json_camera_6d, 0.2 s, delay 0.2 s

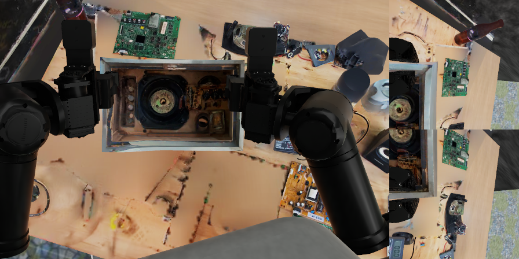R 99 -113 840, -3 -35 94, 100 1 4, 9. L -193 -118 827, -3 -34 94, 100 2 3, 10. Camera 975, 0 -36 -93
{"right": {"position": [0.099, -0.113, 0.840], "rotation": [0.025, -0.938, -0.347, 0.999, 0.013, 0.035], "gripper": 0.009}, "left": {"position": [-0.193, -0.118, 0.827], "rotation": [0.027, -0.939, -0.344, 0.999, 0.016, 0.033], "gripper": 0.010}}

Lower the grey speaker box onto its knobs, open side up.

{"right": {"position": [0.095, -0.146, 0.869], "rotation": [0.027, -0.968, -0.251, 0.999, 0.014, 0.053], "gripper": 0.000}, "left": {"position": [-0.196, -0.152, 0.856], "rotation": [0.027, -0.969, -0.247, 0.999, 0.017, 0.044], "gripper": 0.000}}
